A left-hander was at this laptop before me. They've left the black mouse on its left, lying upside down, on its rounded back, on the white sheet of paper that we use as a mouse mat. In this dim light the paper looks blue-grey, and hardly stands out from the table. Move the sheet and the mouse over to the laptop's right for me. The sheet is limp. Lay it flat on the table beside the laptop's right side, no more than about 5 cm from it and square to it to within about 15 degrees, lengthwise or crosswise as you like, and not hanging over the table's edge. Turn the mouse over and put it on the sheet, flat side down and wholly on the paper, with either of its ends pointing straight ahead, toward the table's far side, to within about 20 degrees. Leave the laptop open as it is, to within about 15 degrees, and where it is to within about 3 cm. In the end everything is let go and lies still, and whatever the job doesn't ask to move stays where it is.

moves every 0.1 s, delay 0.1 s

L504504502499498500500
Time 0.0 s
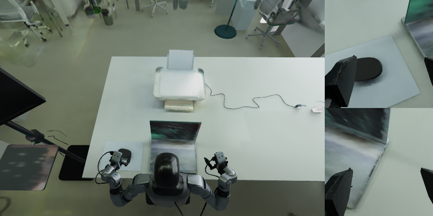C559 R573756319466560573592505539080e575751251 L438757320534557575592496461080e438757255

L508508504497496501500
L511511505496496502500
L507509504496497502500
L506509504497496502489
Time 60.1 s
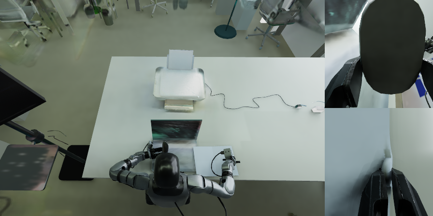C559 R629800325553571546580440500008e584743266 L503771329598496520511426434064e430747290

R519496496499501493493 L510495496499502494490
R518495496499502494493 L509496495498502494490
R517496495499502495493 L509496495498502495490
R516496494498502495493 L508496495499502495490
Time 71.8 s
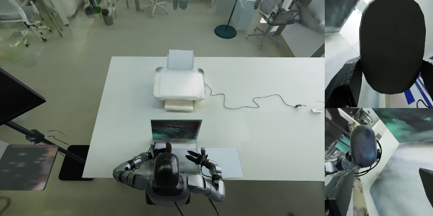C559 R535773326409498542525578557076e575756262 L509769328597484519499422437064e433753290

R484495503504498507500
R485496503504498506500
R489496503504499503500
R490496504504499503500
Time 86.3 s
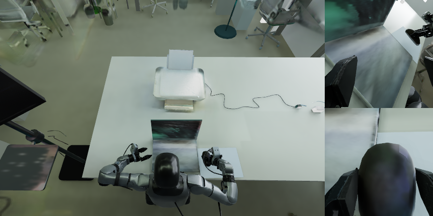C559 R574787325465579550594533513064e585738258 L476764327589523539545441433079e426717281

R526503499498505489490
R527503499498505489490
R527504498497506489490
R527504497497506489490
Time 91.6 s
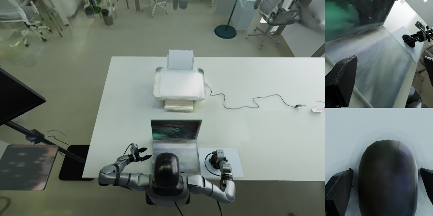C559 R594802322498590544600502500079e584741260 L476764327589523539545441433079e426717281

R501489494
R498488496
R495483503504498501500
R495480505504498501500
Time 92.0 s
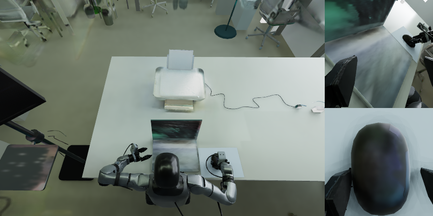C559 R597801317501592540600500498079e584739258 L476764327589523539545441433079e426717281

R495479503503498501500
R495478504503498501500
R495483504504498501500
R495482505504498502500
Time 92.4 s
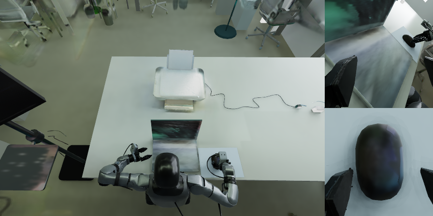C559 R597795315501591540600500498079e584736256 L476764327589523539545441433079e426717281

R495481505504499502500
R495480503503499502500
R494479504503498502500
R495480504503498501500
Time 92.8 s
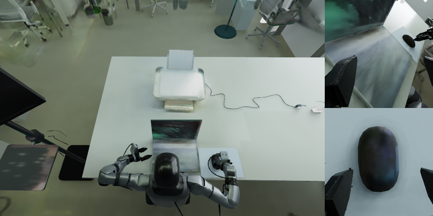C559 R597790314502591541600500497079e584734254 L476764327589523539545441433079e426717281

R494480504503498501500
R495480504503498502500
R495479504503498502500
R495483505503498502500
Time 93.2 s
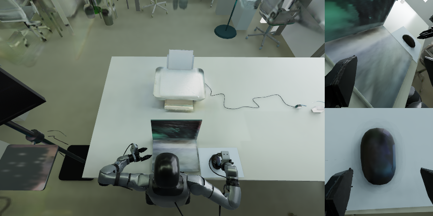C559 R597785313502591541600499497079e584731253 L476764327589523539545441433079e426717281

R495489505503498501500
R495494506503498501500
R495496505503498501500
R495496505502498502500
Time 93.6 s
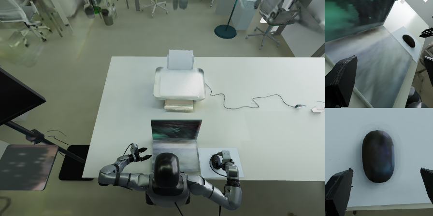C559 R597782314502591542600499498079e584730253 L476764327589523539545441433079e426717281

R495496505502499502500
R497498504
R499499502
hold
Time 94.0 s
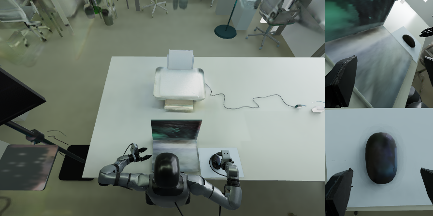C559 R596781314500591543600501499079e585730253 L476764327589523539545441433079e426717281

hold
hold
hold
hold
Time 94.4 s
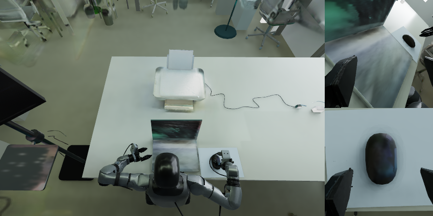C559 R596781314500590543600501499079e585730253 L476764327589523539545441433079e426717281

hold
hold
hold
hold
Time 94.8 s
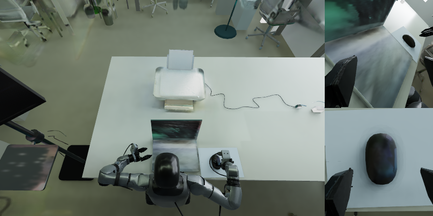C559 R596781315500590543600501499079e585730253 L476764327589523539545441433079e426717281

hold
hold
hold
hold
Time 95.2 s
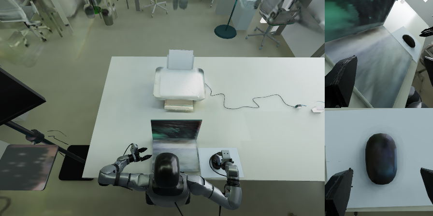C559 R596781315500590543600501499079e585730253 L476764327589523539545441433079e426717281

done
